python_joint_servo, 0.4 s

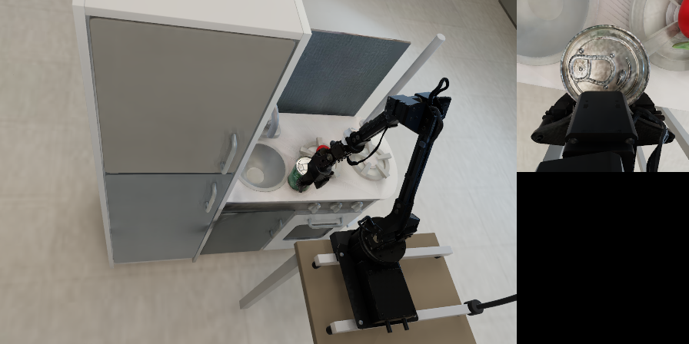R joints 12 28 49 -12 9 12, 215 44 55, 1 0 -100, 19 -98 0, 48. Camera -203 501 898, 45 -32 -83, -15 -95 28
arm.servo_j([0.206, 0.495, 0.849, -0.207, 0.163, 0.217])
arm.gripper.move(0.048)

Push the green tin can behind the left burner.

arm.servo_j([0.253, 0.438, 0.902, -0.273, 0.168, 0.553])
